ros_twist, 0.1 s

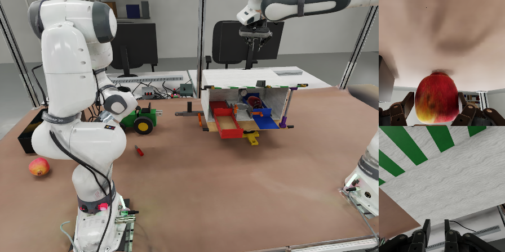R 505 -172 482, 43 -25 -87, 48 88 -1, 22. L 328 698 97, -29 79 -55, -93 -36 -2, 68. Camera -546 287 723, 84 -11 -53, -13 -99 1

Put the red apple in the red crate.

right_twist: {linear: {x: 0.000, y: 0.000, z: 0.000}, angular: {x: 0.00, y: 0.00, z: 0.00}}
right_gripper: {position: 0.022}
left_twist: {linear: {x: -0.005, y: -0.006, z: -0.002}, angular: {x: 0.00, y: 0.00, z: 0.00}}
left_gripper: {position: 0.028}
